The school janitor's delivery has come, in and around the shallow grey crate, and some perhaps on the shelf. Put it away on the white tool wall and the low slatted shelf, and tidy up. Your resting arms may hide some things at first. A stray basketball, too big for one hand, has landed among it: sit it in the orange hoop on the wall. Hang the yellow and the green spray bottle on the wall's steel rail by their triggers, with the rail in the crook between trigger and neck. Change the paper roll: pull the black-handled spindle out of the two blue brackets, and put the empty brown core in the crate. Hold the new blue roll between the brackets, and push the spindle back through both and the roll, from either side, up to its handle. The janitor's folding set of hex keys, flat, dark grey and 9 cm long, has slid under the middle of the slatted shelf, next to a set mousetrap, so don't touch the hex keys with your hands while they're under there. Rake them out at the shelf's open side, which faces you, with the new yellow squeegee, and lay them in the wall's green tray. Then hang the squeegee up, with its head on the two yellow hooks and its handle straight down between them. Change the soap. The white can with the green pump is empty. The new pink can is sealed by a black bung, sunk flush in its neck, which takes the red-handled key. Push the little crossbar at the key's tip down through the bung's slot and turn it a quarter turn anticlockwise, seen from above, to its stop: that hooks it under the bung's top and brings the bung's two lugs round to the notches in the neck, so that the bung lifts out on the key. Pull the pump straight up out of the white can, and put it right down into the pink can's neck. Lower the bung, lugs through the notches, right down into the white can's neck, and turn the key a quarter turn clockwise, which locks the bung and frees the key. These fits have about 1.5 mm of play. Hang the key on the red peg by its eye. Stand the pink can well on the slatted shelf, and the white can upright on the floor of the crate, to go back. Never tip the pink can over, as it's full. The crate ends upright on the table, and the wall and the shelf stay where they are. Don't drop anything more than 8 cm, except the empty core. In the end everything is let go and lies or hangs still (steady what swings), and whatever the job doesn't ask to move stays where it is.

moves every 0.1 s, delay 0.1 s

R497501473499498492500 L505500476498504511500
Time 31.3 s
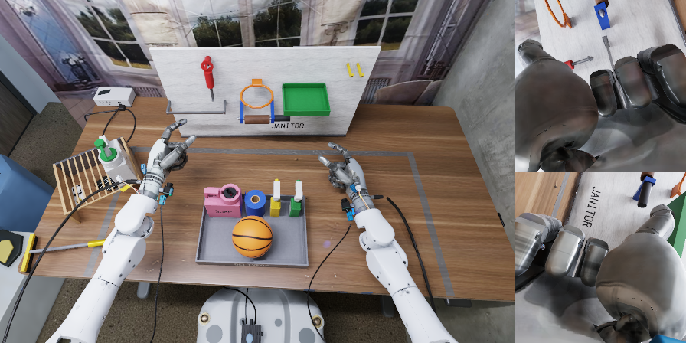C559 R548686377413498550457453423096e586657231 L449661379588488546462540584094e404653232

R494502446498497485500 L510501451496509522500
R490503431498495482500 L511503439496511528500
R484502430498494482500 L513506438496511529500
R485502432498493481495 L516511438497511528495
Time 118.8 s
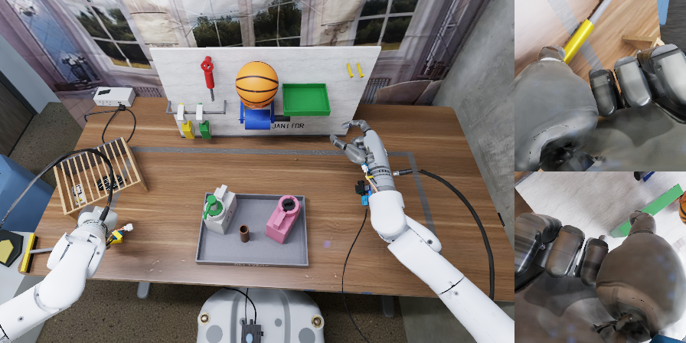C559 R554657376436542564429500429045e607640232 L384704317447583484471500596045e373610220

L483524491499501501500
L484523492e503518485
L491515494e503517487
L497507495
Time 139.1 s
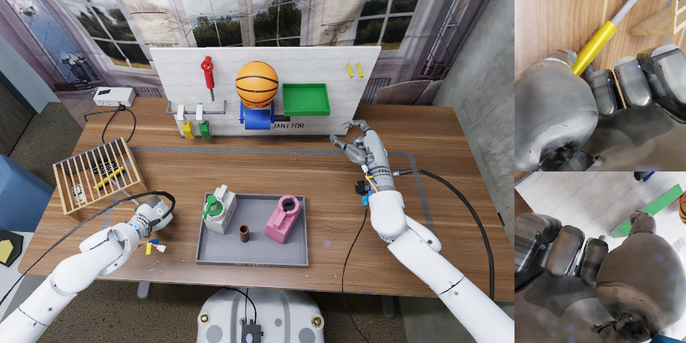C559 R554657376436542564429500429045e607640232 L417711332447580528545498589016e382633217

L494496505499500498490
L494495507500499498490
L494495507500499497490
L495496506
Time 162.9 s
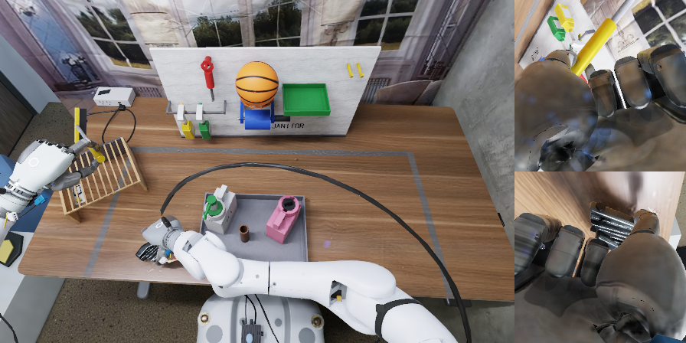C559 R426703307486599492546499411058e550641270 L396648351529567568510427568016e385637222

R528439486
R527436486500500501490
R531439488499501501490
R532440490
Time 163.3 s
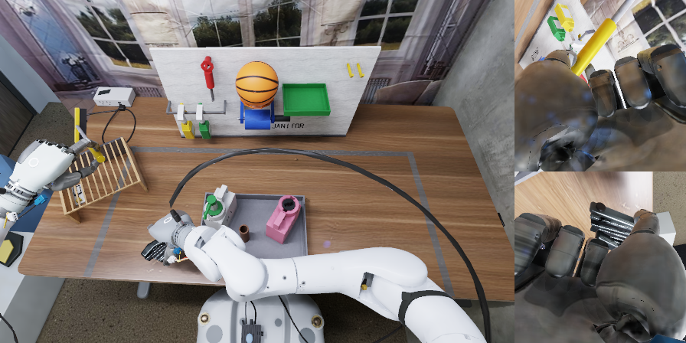C559 R439680302486598490545498411058e562635275 L396648351529567568510427568016e385637222

R536442494499502501490
R538444497498503501490
R540447503498504501490
R542449508498505501490
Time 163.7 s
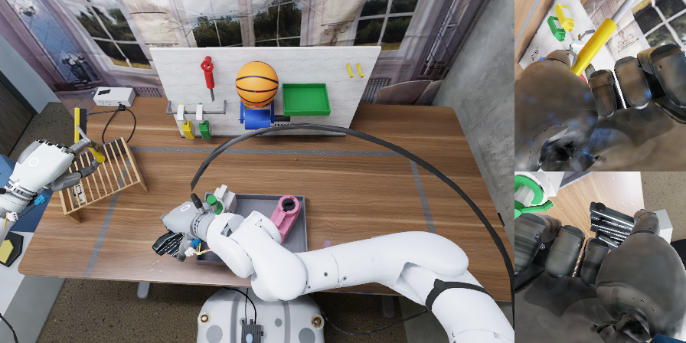C559 R455659301485598487541494409058e574626278 L396648351529567568510427568016e385637222

R539457512498505501490
R535465514497505501490
R535472518496507501490
R536474523497508500490
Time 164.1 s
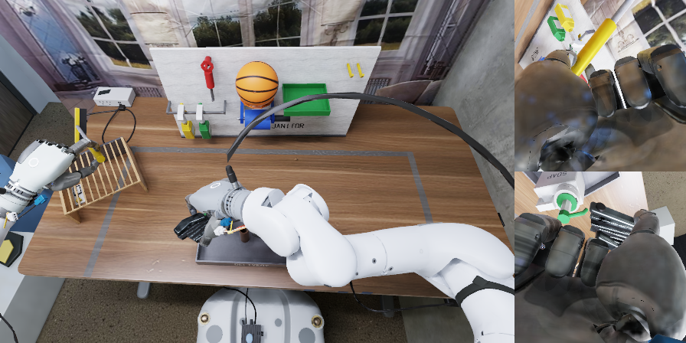C559 R469646305484597484535490407058e584619278 L396648351529567568510427568016e385637222

R542476532496511500490e527477495
R546478539494513499490e528473494
R547481550495516498490
R545486552496516498490
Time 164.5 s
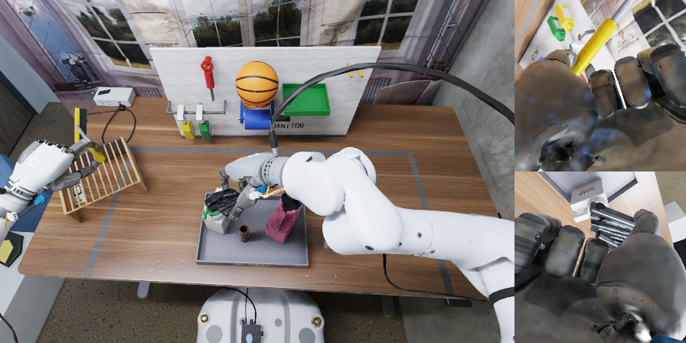C559 R486638317482596479520483404058e594611275 L396648351529567568510427568016e385637222

R543494554496516498490
R541498556496516497490e508476501
R538502557498517496490e504474504
R538503560500517496490
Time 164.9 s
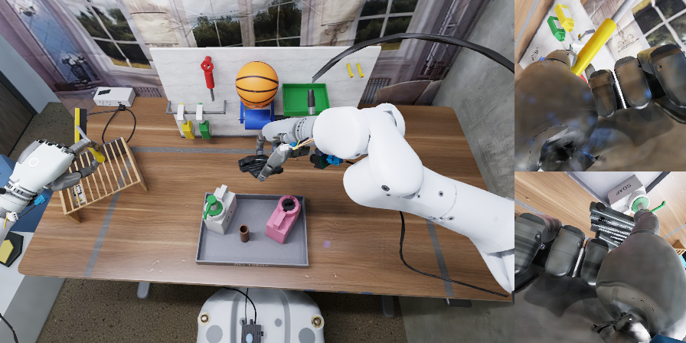C559 R504635341480596479495478403058e597603276 L396648351529567568510427568016e385637222

R535507558501516496490
R532509559502516496490
R529509558503515496490
R529510559504515496490e484492512
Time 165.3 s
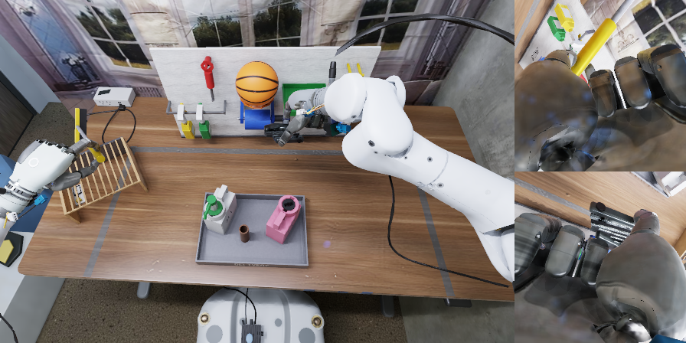C559 R517637364482597487473482405058e593599279 L396648351529567568510427568016e385637222

R529511560506515496490e481497511
R529511560507515496490
R526512557508514497490
R524513554508513498490
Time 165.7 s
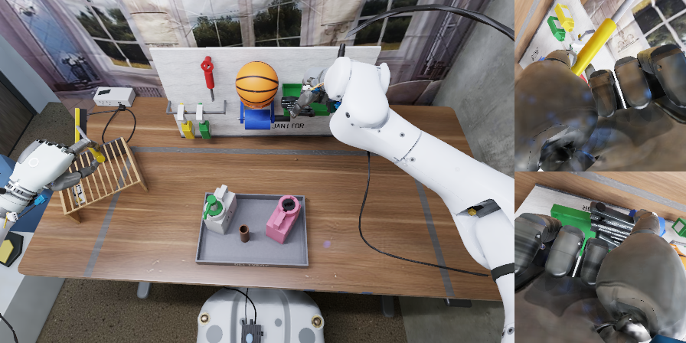C559 R526640386485599499457493410058e586599283 L396648351529567568510427568016e385637222

R518514540506510499490
R514513527504507499490
R510517515502504499490
R506522508501502500490
